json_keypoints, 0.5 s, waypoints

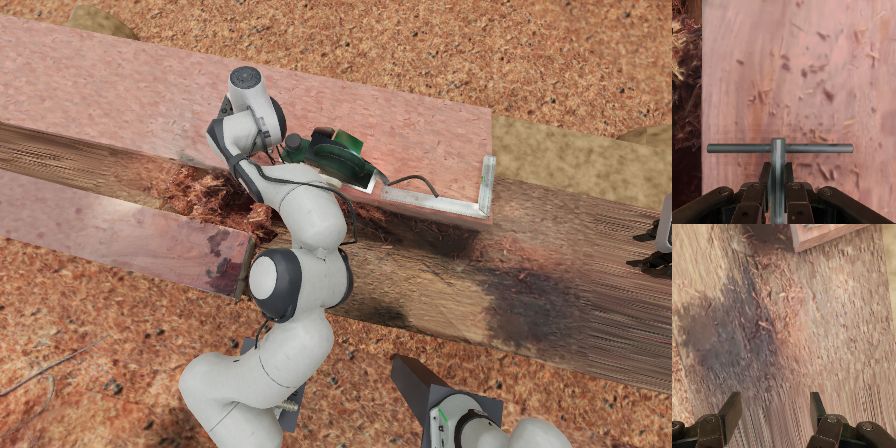R 525 -497 354, 0 0 -100, 98 -19 0, 59. L 672 512 115, -2 18 -98, 100 0 -2, 13. Camera 277 147 1053, 21 5 -98, 23 -97 0
{"right": {"points": [524.9, -496.5, 474.1, 486.0, -489.3, 354.1, 564.0, -504.5, 354.2]}, "left": {"points": [674.3, 489.8, 233.3, 688.6, 511.7, 115.0, 655.5, 511.6, 115.7]}}

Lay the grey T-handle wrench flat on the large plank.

{"right": {"points": [525.1, -496.3, 474.2, 485.9, -488.9, 354.1, 564.5, -504.3, 354.2]}, "left": {"points": [685.3, 495.6, 210.5, 694.6, 520.9, 93.2, 674.5, 520.6, 93.2]}}
